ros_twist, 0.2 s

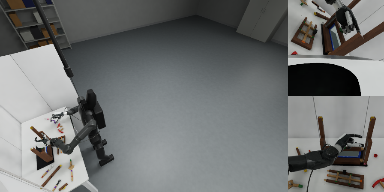R 404 -261 164, 54 80 -26, 67 -21 71, 43, tips -61 120 175, -55 187 167, -41 122 106, -58 127 97, -85 124 93. L 555 -97 199, -2 -99 -13, 100 -3 1, 69, tips -4 107 189, -5 197 181, 5 124 115, 24 130 113, 45 130 116. Camera -29 1224 1692, -37 -59 -72, -84 53 0

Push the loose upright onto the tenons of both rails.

right_twist: {linear: {x: 0.086, y: 0.038, z: -0.090}, angular: {x: -0.07, y: 0.20, z: 0.15}}
right_gripper: {position: 0.041}
right_thumb: {thumb_x: 0.000, thumb_y: 0.000, thumb_z: 0.000}
right_index: {index_x: 0.000, index_y: 0.000, index_z: 0.000}
right_middle: {middle_x: 0.000, middle_y: 0.000, middle_z: 0.000}
right_ring: {ring_x: 0.000, ring_y: 0.000, ring_z: 0.000}
right_little: {little_x: 0.000, little_y: 0.000, little_z: 0.000}
left_twist: {linear: {x: -0.095, y: 0.049, z: 0.073}, angular: {x: 0.24, y: -0.40, z: -0.13}}
left_gripper: {position: 0.076}
left_thumb: {thumb_x: 0.000, thumb_y: 0.000, thumb_z: 0.000}
left_index: {index_x: 0.000, index_y: 0.000, index_z: 0.000}
left_middle: {middle_x: 0.000, middle_y: 0.000, middle_z: 0.000}
left_ring: {ring_x: 0.000, ring_y: 0.000, ring_z: 0.000}
left_little: {little_x: 0.000, little_y: 0.000, little_z: 0.000}
